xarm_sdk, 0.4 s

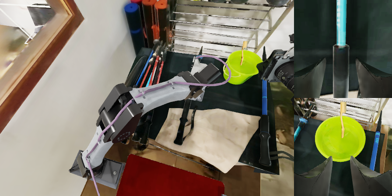R 494 -251 196, 91 20 -36, 21 -98 0, 30. L 420 -25 22, 56 -3 -83, -6 -100 -1, 51. Camera 84 22 644, 39 22 -89, 26 -96 -13
right.set_servo_cartesian([494.3, -251.4, 196.2, 179.7, -69.1, 12.6])
right.set_gripper_position(296)
left.set_servo_cartesian([420.2, -24.7, 22.2, -179.2, -33.8, -4.1])
left.set_gripper_position(502)

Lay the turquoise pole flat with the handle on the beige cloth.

right.set_servo_cartesian([494.4, -251.4, 196.3, 179.7, -69.1, 12.6])
right.set_gripper_position(297)
left.set_servo_cartesian([421.9, -29.1, 93.1, -185.6, -39.3, -0.9])
left.set_gripper_position(509)
